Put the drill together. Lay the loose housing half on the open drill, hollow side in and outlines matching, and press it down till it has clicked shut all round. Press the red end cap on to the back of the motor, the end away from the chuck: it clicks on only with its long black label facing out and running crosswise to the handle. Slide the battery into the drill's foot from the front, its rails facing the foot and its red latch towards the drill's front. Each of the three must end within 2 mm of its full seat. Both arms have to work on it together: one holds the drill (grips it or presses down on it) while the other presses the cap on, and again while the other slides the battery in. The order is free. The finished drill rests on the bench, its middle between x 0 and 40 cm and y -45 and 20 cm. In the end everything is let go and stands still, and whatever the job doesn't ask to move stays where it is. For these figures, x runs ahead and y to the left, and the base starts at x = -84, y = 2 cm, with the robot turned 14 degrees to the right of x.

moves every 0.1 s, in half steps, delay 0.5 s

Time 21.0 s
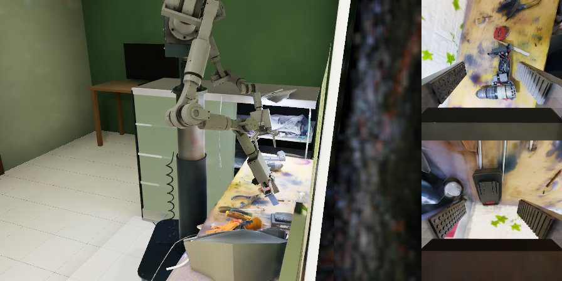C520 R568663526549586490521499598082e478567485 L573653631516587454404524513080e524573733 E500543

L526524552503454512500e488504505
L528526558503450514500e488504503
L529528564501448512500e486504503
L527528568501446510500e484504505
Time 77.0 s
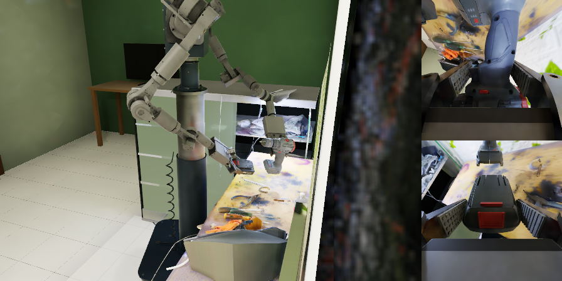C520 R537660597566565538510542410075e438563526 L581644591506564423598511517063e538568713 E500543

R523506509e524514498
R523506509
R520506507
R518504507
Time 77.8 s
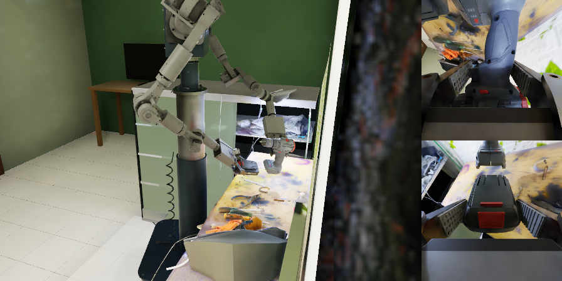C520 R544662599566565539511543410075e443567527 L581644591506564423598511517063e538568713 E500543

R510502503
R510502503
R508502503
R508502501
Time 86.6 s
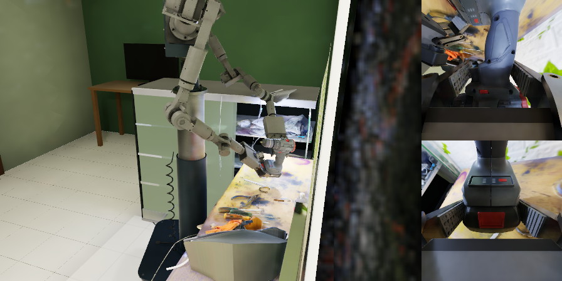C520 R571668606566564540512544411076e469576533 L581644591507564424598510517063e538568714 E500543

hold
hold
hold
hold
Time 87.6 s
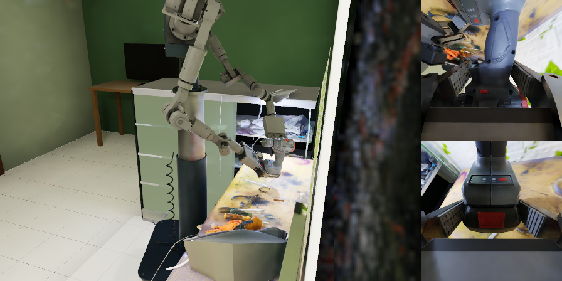C520 R570668606566564540512544411076e468576533 L581644591506564423598512518063e538568713 E500543

hold
R492494495
R483486489
R481484489
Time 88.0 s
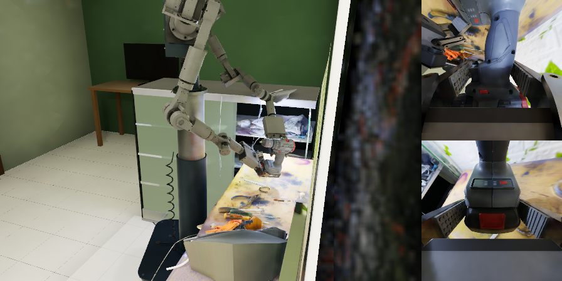C520 R570667606566563540512544411078e467575532 L581644591506564424598511517063e538568714 E500543

R483484489
R481484489
R481484487
R481484487
R481486489
R483494487 L497502512498496498490
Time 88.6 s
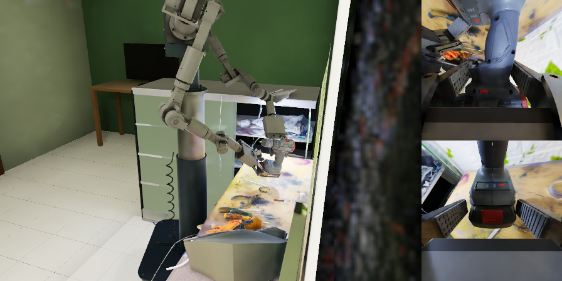C520 R568663604567563540512544411078e462574531 L581644591506564424598511517063e538568714 E500543

R485500483 L495502522496492494490e470516532
R487500483 L492506529496490494490
R485502485 L490508529496492496490
R489502487 L491506521496494498490
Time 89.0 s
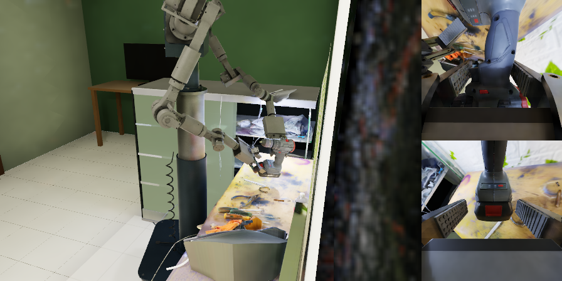C520 R564659602567563540512545411078e457573529 L581644591506564424598511517063e537568715 E500543

R489502487 L495504522496494496490e446518509
R487500485 L494502524496492494490e435522510
R485500483 L492504527496488496490
R485502483 L490506527496490496490
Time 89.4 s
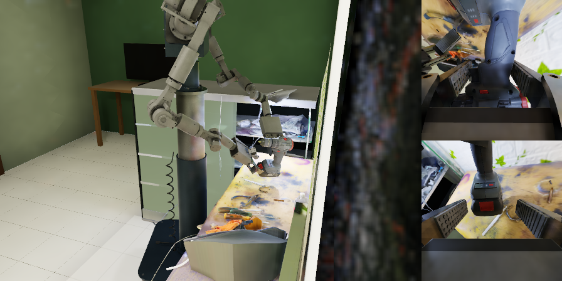C520 R561660599567563540512544411078e454572526 L580645596514561422597507523063e530571719 E500543

R489502489 L493504520496494496490
R489502489 L493504520496494496490
R487500485 L494504524496492494490
R485500483 L492506527496492494490e446508507
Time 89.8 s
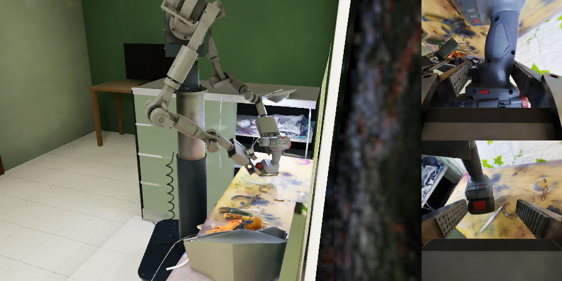C520 R558659596567563540512544411078e453571523 L579645601521558421596504528063e520575723 E500543

R485502483 L492506527496492496490e448506507
R489502487 L493502520496492498490
R489502487 L493504520498492496490
R487500485 L494504524496492494490
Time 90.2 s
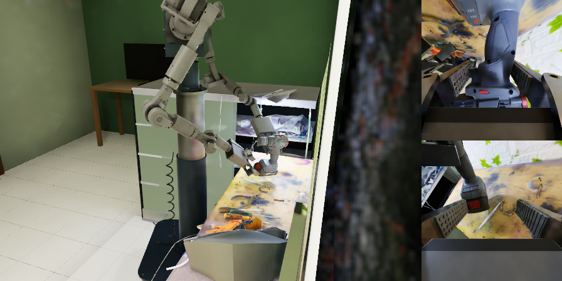C520 R555660593567563540512544411078e451570520 L578646606528554421594501534063e511576726 E500543

R485502485 L492504527496492494490e473500520
R485502485 L490506527496492494490
R489500487 L491504519496494496490
R494494494 L491506521498494496490
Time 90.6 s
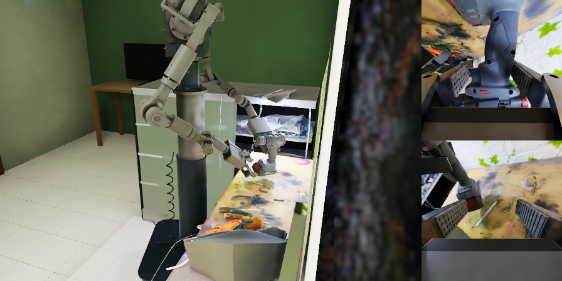C520 R553660590567563540512544411078e449569516 L577647611534551421592499539063e503577728 E500543

R498484500 L492506525498492494490
R500482500 L492506527496492494490
R500482498 L492506527496492494490
R500486498 L491506521498494496490
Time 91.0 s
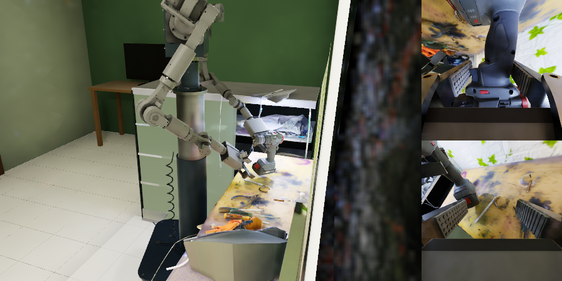C520 R550660587566563540512544411078e448568513 L576647617541547422589497545063e497577731 E500543

R502494500 L491506519498494496490
L493506522496492494490
L492508525496492494490
L490508527496492494490
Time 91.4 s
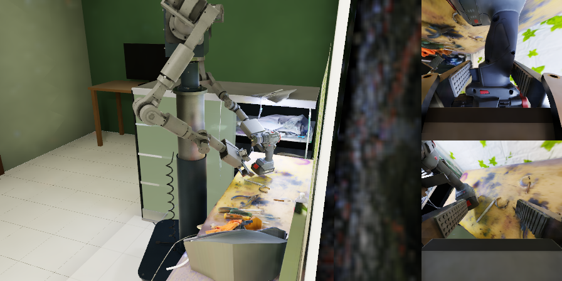C520 R550656587567563541512544411078e446567513 L575648622548542423586494551063e492577733 E500543

L491506521498494496490
L493508518498496496490
L493508520496494496490e507498512
L491510519498494496490
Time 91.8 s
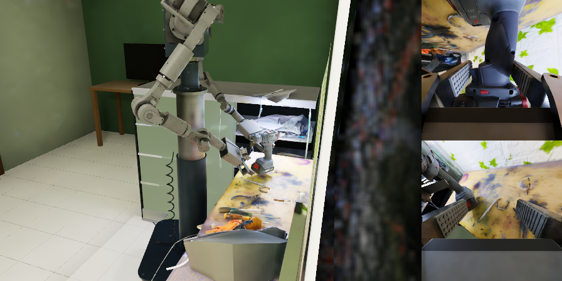C520 R550655587567563540512544411078e445566513 L574649627555538425582493556063e489576735 E500543

L493510516498496496490
L495508514498496496490
L493508514498496496490
L495504510
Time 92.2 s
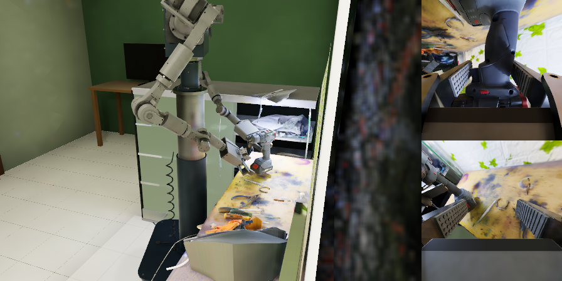C520 R550655587567563540512544411078e445566513 L573650632560534427579492561063e488576737 E500543

L496506506500498498490
L496508506498496498490
L494508506e518502503
L496508504500500498490e520502505
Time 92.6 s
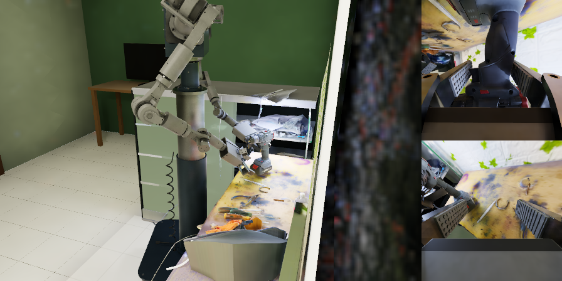C520 R550655587567563540512544411078e445566513 L573652636564530429576490564063e488575737 E500543

L498506502500500496490
L498506502
L496506502500498498490
L496504504
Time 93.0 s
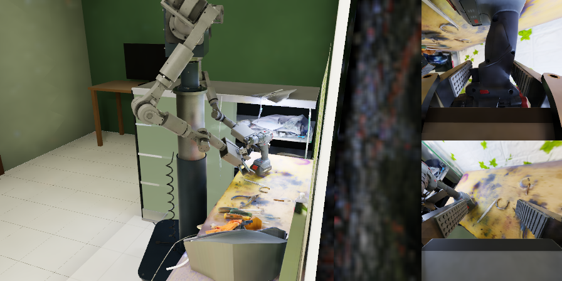C520 R550655587567563540512544411078e445566513 L572654638566530431574491566063e489576737 E500543

L496504502e514500505
L498504502e518500505
L498502500498500498490
L498502500
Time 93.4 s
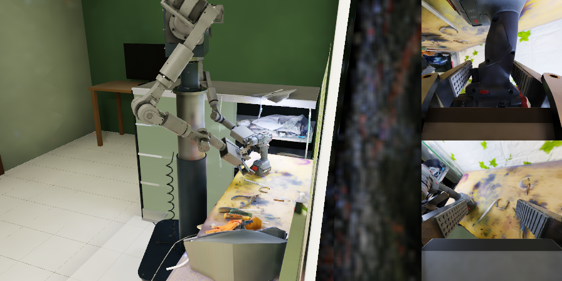C520 R550655587567563540512544411078e445566513 L572655639567528431573489567063e491576737 E500543

L496504500
L498502502
L498502502
L498504502
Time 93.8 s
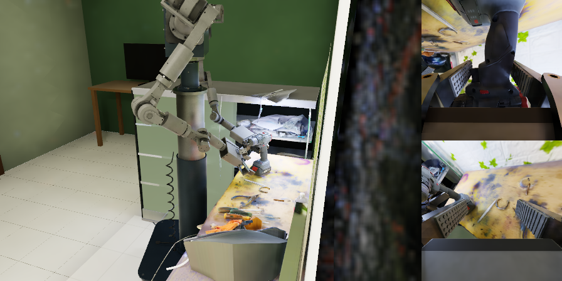C520 R550655587567563540512544411078e445566513 L572655640568527432573489568063e492576737 E500543

L498504502500498498490e514500499
L498502502e516500499
L494504496
L496504500
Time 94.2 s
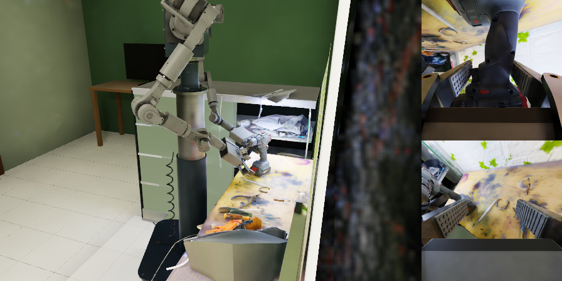C520 R550655587567563540512544411078e445566513 L571656640568527431573490568063e493576736 E500543

hold
hold
hold
hold
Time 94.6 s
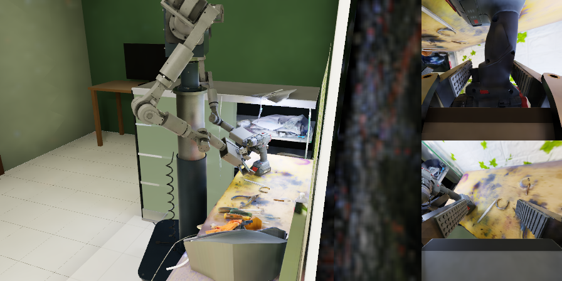C520 R550655587567563540512544411078e445566513 L571656641569526432572489569063e495576736 E500543

hold
L500500500500500500519
L500500500500500498519
L500500502500500500517
L498502500500500502509
hold
